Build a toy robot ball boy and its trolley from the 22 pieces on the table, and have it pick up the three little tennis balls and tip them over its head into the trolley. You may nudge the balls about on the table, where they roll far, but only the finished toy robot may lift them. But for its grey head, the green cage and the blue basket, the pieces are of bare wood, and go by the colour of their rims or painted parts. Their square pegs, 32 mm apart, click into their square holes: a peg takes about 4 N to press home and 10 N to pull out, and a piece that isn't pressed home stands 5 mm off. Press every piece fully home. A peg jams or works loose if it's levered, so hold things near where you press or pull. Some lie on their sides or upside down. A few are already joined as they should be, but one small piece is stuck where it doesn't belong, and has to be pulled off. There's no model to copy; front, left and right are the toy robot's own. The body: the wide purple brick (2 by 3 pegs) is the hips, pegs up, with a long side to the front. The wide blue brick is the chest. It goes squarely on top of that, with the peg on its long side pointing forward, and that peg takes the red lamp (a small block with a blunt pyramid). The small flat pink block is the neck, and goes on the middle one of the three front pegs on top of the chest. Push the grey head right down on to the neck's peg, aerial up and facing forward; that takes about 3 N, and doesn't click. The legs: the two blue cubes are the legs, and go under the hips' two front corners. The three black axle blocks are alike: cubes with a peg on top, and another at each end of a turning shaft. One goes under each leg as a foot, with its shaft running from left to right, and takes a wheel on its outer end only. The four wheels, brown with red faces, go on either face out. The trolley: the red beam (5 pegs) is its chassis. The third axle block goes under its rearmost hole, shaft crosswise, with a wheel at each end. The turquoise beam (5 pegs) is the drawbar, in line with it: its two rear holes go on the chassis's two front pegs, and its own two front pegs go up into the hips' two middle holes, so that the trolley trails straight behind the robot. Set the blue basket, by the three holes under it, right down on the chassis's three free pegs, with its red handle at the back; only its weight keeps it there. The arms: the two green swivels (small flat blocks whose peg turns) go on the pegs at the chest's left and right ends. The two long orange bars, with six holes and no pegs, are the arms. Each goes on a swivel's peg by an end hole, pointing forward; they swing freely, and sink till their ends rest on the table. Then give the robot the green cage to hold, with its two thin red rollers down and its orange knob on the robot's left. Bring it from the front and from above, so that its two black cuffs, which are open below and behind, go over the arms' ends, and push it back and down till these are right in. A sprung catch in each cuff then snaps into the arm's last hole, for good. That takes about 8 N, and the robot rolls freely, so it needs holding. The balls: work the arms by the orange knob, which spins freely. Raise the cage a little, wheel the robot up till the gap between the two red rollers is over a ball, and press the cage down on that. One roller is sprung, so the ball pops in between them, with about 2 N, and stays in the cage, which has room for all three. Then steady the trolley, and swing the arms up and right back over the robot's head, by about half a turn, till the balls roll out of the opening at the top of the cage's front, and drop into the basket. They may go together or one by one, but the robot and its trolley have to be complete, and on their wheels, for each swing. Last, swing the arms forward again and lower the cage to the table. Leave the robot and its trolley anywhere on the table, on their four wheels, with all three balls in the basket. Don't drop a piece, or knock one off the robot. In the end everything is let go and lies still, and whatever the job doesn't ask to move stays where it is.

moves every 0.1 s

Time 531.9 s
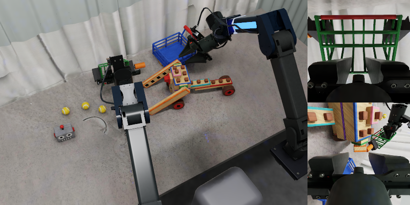C554 R526720467421560490440420498045 L459725465469522593405492470026

L497489489480503498490
L498489482480503497490
L499489477480503496490
L501488471480504496490
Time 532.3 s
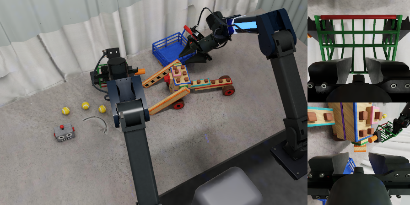C554 R526720467421560490440420498045 L458721457475548584403490477026

L503488467481504496490
L505489465482503495490
L506490464484503495490
L505492472488503496490
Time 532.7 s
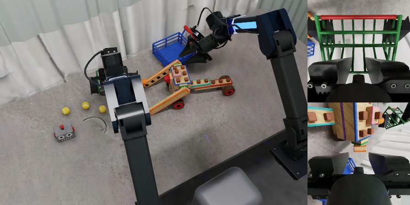C554 R526720467421560490440420498045 L460716443481567572402491483026

L505491472489502496490
L507491468488502496490
L508489467488502496490
L509490467489502496490
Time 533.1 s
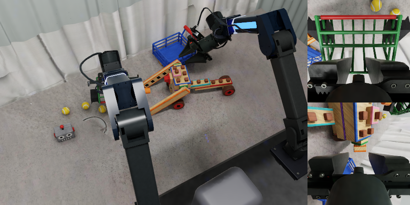C554 R526720467421560490440420498045 L463712430487579560401494486026

L510492465489502495490
L510493467490502495490
L516499470490503496490
L522505472490503495490
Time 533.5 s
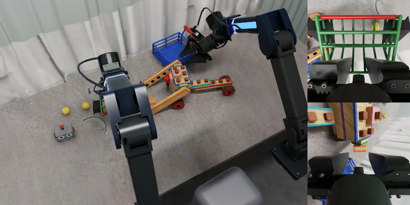C554 R526720467421560490440420498045 L468711417493587549401498489026

L520506481492503496490
L522510490494503497490
L525516494495503498490
L527520493495503499490
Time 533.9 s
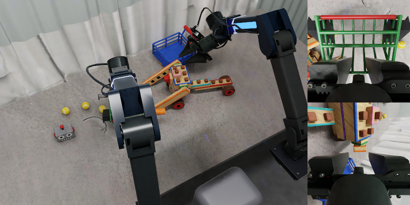C554 R526720467421560490440420498045 L477716412499592540400501494026

L526522493494502499490
L525522495495502499490
L526522495496502500490
L526523493496503500490
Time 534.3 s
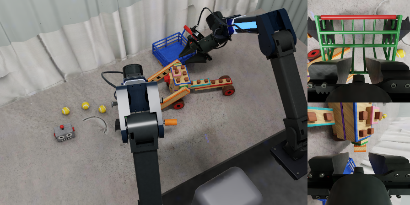C554 R526720467421560490440420498045 L488726408502595532400502499026

L524522493496503500490
L518518495497501500490
L512516497498500501490
L508515499499500501490
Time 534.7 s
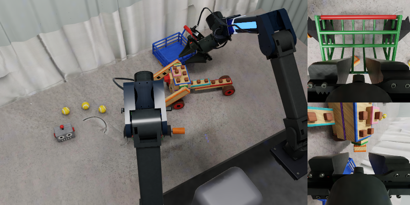C554 R526720467421560490440420498045 L494733405503596527400503502026

L506514499
L504512501
L502509502
L501508503501500500490
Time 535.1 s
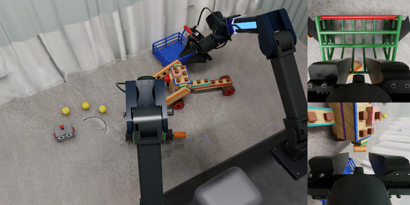C554 R526720467421560490440420498045 L495738404503597526400502502026

L501507503
L501506503
L500506503
L500507502
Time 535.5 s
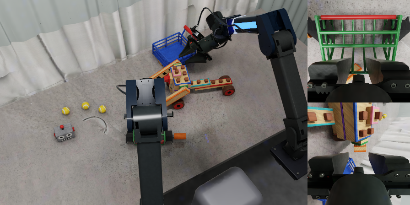C554 R526720467421560490440420498045 L496741404503597526400502502026

L500505502
L500501503
L500501502
L500501502
L500500502
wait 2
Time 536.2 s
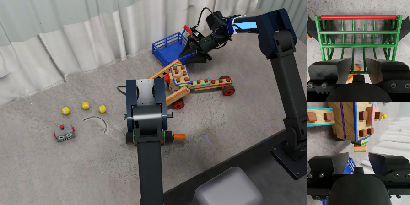C554 R526720467421560490440420498045 L495741404502596526400502502026

hold
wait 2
L498489500499501500490
L497478499499502501490
L490477494498507501490
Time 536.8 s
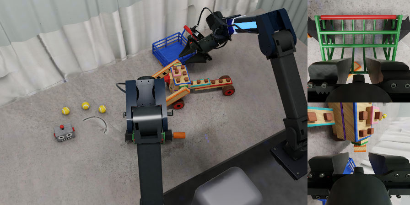C554 R526720467421560490440420498045 L495737404502597526400501504026

L482481490497511502490
L475492484494516502490
L474496482494519501490
L474499480495521500490
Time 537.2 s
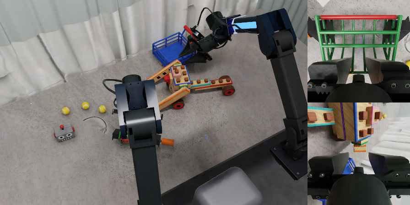C554 R526720467421560490440420498045 L484734398504598520402500521026

L474499479496523500490
L476499478497523499490
L478499477497523499490
L480498477497523498490
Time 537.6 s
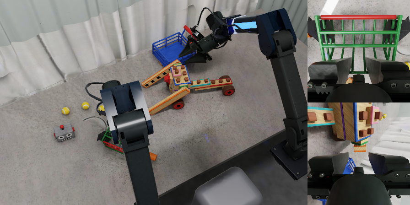C554 R526720467421560490440420498045 L473735390508599514411501546026

L481497477498523497490
L482497476500523496490
L483496477501523495490
L485495476502522495490
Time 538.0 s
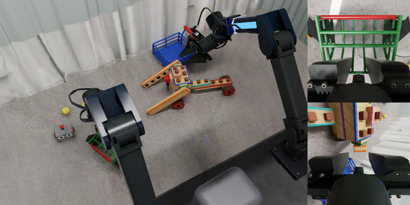C554 R526720467421560490440420498045 L464734382514598511426503567026

L487495475502522495490
L489496476503521495490
L491497478503519494490
L497497485502513495490
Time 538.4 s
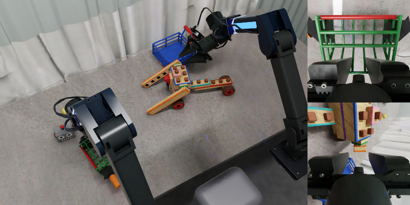C554 R526720467421560490440420498045 L457734374520597510443503582026

L500502490502510496490
L501507492503508496490
L501506493502505496490
L503505496501503497490
